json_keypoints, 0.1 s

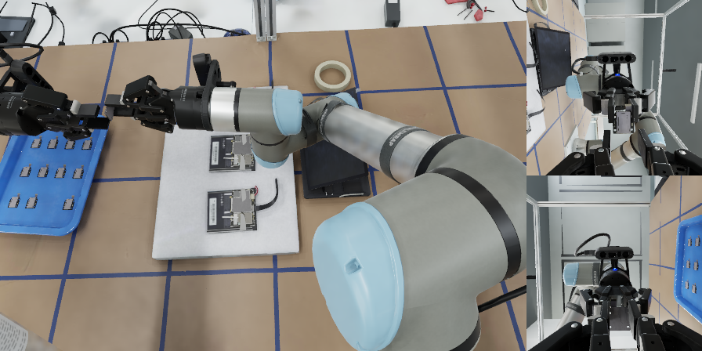R 554 262 300, 10 100 0, 0 0 -100, 24. L 531 293 300, -10 -99 0, 0 0 100, 34. Camera 188 -11 778, 42 4 -91, -2 -100 -5
{"right": {"points": [542.3, 142.8, 299.8, 554.1, 262.2, 321.6, 554.0, 262.2, 277.8]}, "left": {"points": [543.2, 412.6, 299.7, 531.0, 293.2, 326.8, 531.3, 293.1, 272.9]}}

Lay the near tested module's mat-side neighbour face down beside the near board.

{"right": {"points": [542.4, 142.8, 299.8, 554.1, 262.2, 309.9, 554.0, 262.3, 289.8]}, "left": {"points": [543.6, 416.0, 298.6, 531.7, 296.7, 326.3, 531.8, 296.5, 271.8]}}
